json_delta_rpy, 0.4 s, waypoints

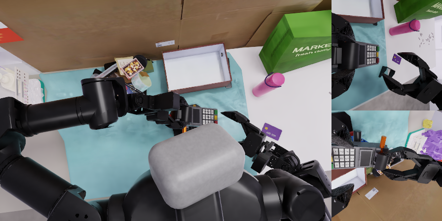R 211 -150 262, 62 68 -38, 75 -40 52, 72. L 251 -44 264, -13 -71 -69, -99 16 2, 54. Camera 139 44 1116, 16 -2 -99, -12 -99 0

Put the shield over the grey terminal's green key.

{"right": {"position": {"x": -0.2, "y": 0.1, "z": -0.1}, "rotation": {"roll": 0.0, "pitch": 0.1, "yaw": 0.0}, "grip": 0.79}, "left": {"position": {"x": -0.8, "y": -1.4, "z": -4.5}, "rotation": {"roll": 10.1, "pitch": -1.6, "yaw": -0.5}, "grip": 0.14}}
